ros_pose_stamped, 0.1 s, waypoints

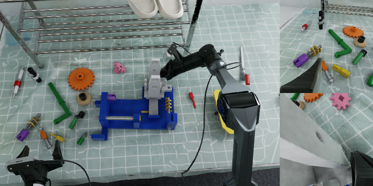R 474 -95 53, 6 77 -63, 80 -42 -44, 0. L 175 314 134, 93 10 -35, 12 -99 4, 95. Camera -8 -1 899, 43 -1 -90, -5 -100 -1
right_pose: {position: {x: 0.4741, y: -0.0951, z: 0.0534}, orientation: {x: -0.814, y: -0.393, z: -0.213, w: 0.371}}
right_gripper: {position: 0.0000}
left_pose: {position: {x: 0.1753, y: 0.3140, z: 0.1345}, orientation: {x: -0.821, y: -0.061, z: -0.568, w: 0.018}}
left_gripper: {position: 0.0952}

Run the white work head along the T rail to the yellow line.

right_pose: {position: {x: 0.4725, y: -0.0942, z: 0.0542}, orientation: {x: -0.814, y: -0.393, z: -0.214, w: 0.371}}
left_pose: {position: {x: 0.1754, y: 0.3139, z: 0.1346}, orientation: {x: -0.820, y: -0.061, z: -0.568, w: 0.018}}
